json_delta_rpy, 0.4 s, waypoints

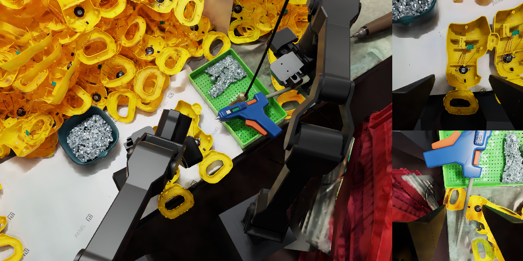R 254 -394 135, -3 7 -100, 100 8 -3, 58. L 223 -19 90, 24 2 -97, 1 -100 -2, 86. Camera 33 -18 852, 29 -15 -95, -46 -89 0

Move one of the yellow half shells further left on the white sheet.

{"right": {"position": {"x": 0.2, "y": -0.2, "z": -0.2}}, "left": {"position": {"x": 13.9, "y": 1.4, "z": -62.6}, "rotation": {"roll": 0.0, "pitch": 0.1, "yaw": 0.5}}}
